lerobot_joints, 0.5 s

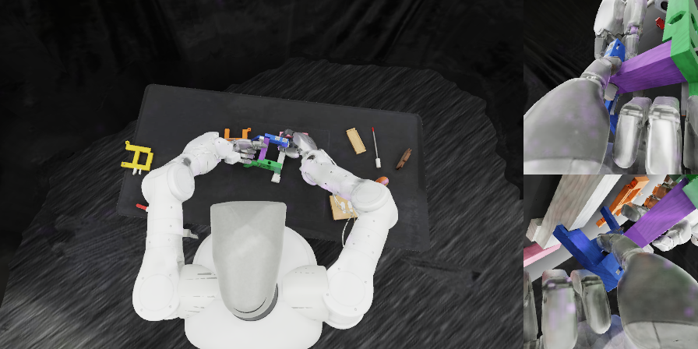R joints 72 -28 -31 63 -34 -34 13, 561 -82 60, 23 75 -62, -95 31 3, 9, tips -39 -86 194, -40 -102 194, -24 -78 98, -3 -82 92, 18 -87 80. L joints 88 -7 -66 50 71 26 -22, 524 -23 86, -6 -100 -2, 2 2 -100, 31, tips -45 74 197, -45 114 198, -25 75 101, -5 78 96, 15 80 86. Camera 42 -27 1288, 30 1 -96, 2 -100 -1
{"right_j1.pos": 72.0, "right_j2.pos": -27.8, "right_j3.pos": -31.5, "right_j4.pos": 62.9, "right_j5.pos": -33.6, "right_j6.pos": -34.0, "right_j7.pos": 12.5, "right_grip.pos": 10, "right_thumb_x.pos": -39.3, "right_thumb_y.pos": -86.5, "right_thumb_z.pos": 193.7, "right_index_x.pos": -39.6, "right_index_y.pos": -102.1, "right_index_z.pos": 194.3, "right_middle_x.pos": -23.6, "right_middle_y.pos": -78.0, "right_middle_z.pos": 98.2, "right_ring_x.pos": -2.6, "right_ring_y.pos": -81.6, "right_ring_z.pos": 91.8, "right_little_x.pos": 17.5, "right_little_y.pos": -86.7, "right_little_z.pos": 80.2, "left_j1.pos": 88.2, "left_j2.pos": -7.0, "left_j3.pos": -66.1, "left_j4.pos": 50.4, "left_j5.pos": 71.1, "left_j6.pos": 25.8, "left_j7.pos": -21.8, "left_grip.pos": 32, "left_thumb_x.pos": -45.3, "left_thumb_y.pos": 73.6, "left_thumb_z.pos": 197.1, "left_index_x.pos": -45.3, "left_index_y.pos": 113.7, "left_index_z.pos": 197.7, "left_middle_x.pos": -25.4, "left_middle_y.pos": 74.9, "left_middle_z.pos": 100.6, "left_ring_x.pos": -5.2, "left_ring_y.pos": 77.6, "left_ring_z.pos": 96.0, "left_little_x.pos": 15.2, "left_little_y.pos": 80.4, "left_little_z.pos": 85.8}

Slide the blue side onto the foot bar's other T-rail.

{"right_j1.pos": 72.4, "right_j2.pos": -28.5, "right_j3.pos": -31.9, "right_j4.pos": 65.0, "right_j5.pos": -33.8, "right_j6.pos": -34.7, "right_j7.pos": 11.7, "right_grip.pos": 0, "right_thumb_x.pos": -39.7, "right_thumb_y.pos": -85.9, "right_thumb_z.pos": 194.1, "right_index_x.pos": -39.6, "right_index_y.pos": -102.1, "right_index_z.pos": 194.3, "right_middle_x.pos": -23.6, "right_middle_y.pos": -78.0, "right_middle_z.pos": 98.2, "right_ring_x.pos": -2.7, "right_ring_y.pos": -81.7, "right_ring_z.pos": 91.8, "right_little_x.pos": 17.5, "right_little_y.pos": -86.7, "right_little_z.pos": 80.2, "left_j1.pos": 88.2, "left_j2.pos": -7.0, "left_j3.pos": -66.1, "left_j4.pos": 50.4, "left_j5.pos": 71.1, "left_j6.pos": 25.8, "left_j7.pos": -21.8, "left_grip.pos": 0, "left_thumb_x.pos": -45.3, "left_thumb_y.pos": 73.5, "left_thumb_z.pos": 197.1, "left_index_x.pos": -45.4, "left_index_y.pos": 113.8, "left_index_z.pos": 197.7, "left_middle_x.pos": -25.4, "left_middle_y.pos": 74.9, "left_middle_z.pos": 100.5, "left_ring_x.pos": -5.2, "left_ring_y.pos": 77.6, "left_ring_z.pos": 96.0, "left_little_x.pos": 15.2, "left_little_y.pos": 80.5, "left_little_z.pos": 85.7}
